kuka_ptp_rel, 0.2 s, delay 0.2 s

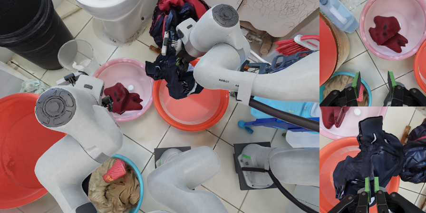R joints 1 4 40 -123 0 140 -39, 452 186 386, 14 20 -97, 98 -17 11, 10. L joints 22 -47 28 -153 20 122 9, 240 517 455, 20 13 -97, 47 -88 -2, 54. Camera 102 307 1069, 22 -3 -98, -6 -100 2

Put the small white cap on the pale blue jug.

R: PTP_REL {A1 0.72, A2 -2.89, A3 -2.56, A4 -2.55, A5 3.30, A6 -0.31, A7 -2.69}
R: GRIP(0.0)
L: PTP_REL {A1 -1.96, A2 3.50, A3 -0.43, A4 0.68, A5 -0.87, A6 1.38, A7 -0.58}
L: GRIP(54.6)
